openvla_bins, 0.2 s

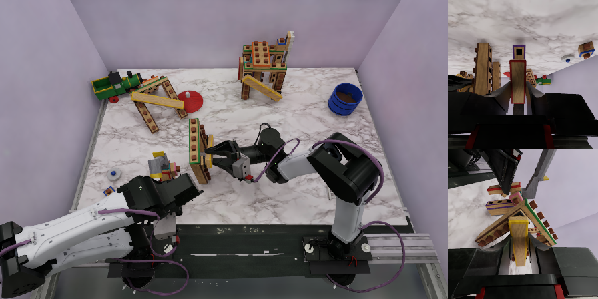R -46 24 797, -98 17 -10, -11 -90 -42, 31. L -173 104 760, -8 5 100, -99 15 -9, 31. Camera 848, 0 -48 -88

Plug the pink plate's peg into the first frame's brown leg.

128 128 128 128 128 128 0 128 128 128 128 128 128 0
